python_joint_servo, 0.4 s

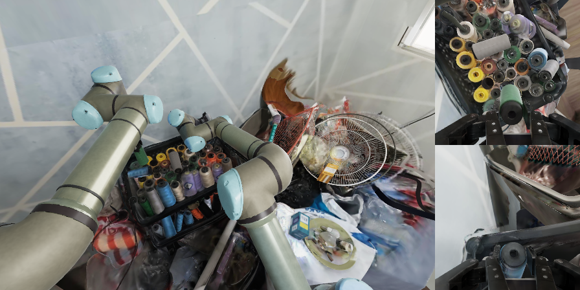R joints 115 -37 55 -122 -128 -84, 790 24 112, 41 -49 -77, -90 -33 -28, 40. L joints 79 -84 86 -94 -90 -95, 560 331 302, 2 0 -100, -100 9 -1, 36. Camera -50 47 905, 69 -4 -72, -10 -99 -3
right.servo_j([1.999, -0.641, 0.958, -2.123, -2.238, -1.463])
right.gripper.move(0.040)
left.servo_j([1.376, -1.458, 1.500, -1.640, -1.567, -1.664])
left.gripper.move(0.036)

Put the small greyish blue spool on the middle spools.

right.servo_j([1.999, -0.699, 0.897, -2.002, -2.238, -1.462])
right.gripper.move(0.000)
left.gripper.move(0.000)
